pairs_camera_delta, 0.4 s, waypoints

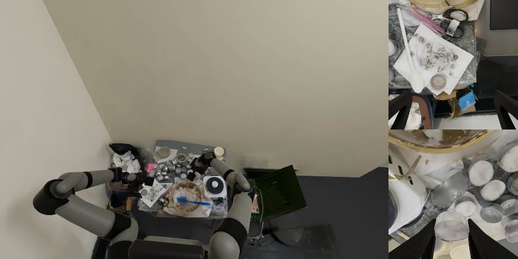R 31 269 1203, 0 60 80, -83 -44 33, 34. L -289 333 1052, 27 65 71, -12 75 -65, 89. Camera 1177, 3 -65 -76

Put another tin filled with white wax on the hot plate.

R: position x=+89 y=-10 z=-29 rotation rx=+0.4 ry=-7.5 rz=-9.5 grip=-10 | L: position x=-1 y=+0 z=+0 rotation rx=-0.2 ry=+0.0 rz=+0.4 grip=+1
